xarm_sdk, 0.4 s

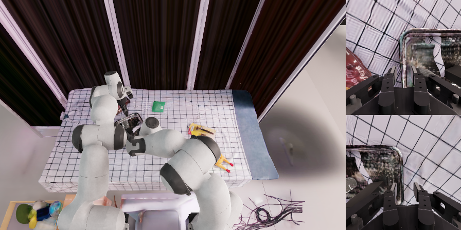R 463 108 76, 13 24 -96, -84 -49 -24, 33. L 695 249 56, -22 -14 -96, -84 -48 26, 28. Camera -90 -43 1237, 55 -3 -84, -1 -100 3
right.set_servo_cartesian([463.5, 108.4, 75.7, -166.2, 7.7, -57.9])
right.set_gripper_position(334)
left.set_servo_cartesian([695.2, 249.4, 56.5, 164.8, -0.5, -59.9])
left.set_gripper_position(280)

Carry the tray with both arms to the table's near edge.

right.set_servo_cartesian([480.0, 123.1, 33.0, -164.9, 8.0, -57.8])
right.set_gripper_position(285)
left.set_servo_cartesian([689.2, 246.3, 29.6, 164.9, -0.1, -60.1])
left.set_gripper_position(278)
